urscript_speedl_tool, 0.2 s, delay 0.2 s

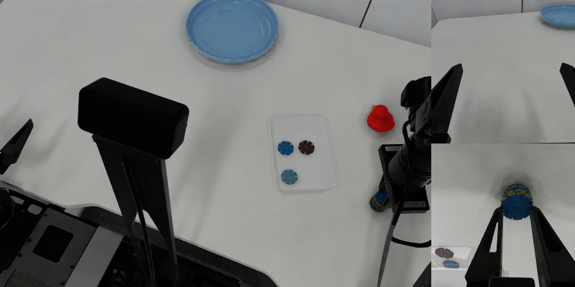R 279 654 266, -1 100 0, 2 0 -100, 28. L -343 574 371, 40 3 91, 91 6 -41, 97. Camera 690, 0 87 49, 100 0 0

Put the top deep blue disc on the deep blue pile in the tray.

speedl(in_tool([-0.009, -0.017, -0.075, 0.03, 0.01, 0.00]), a=5) # right
rq_move(185) # right
speedl(in_tool([0.000, 0.000, 0.000, 0.00, 0.00, 0.00]), a=5) # left
rq_move(0) # left
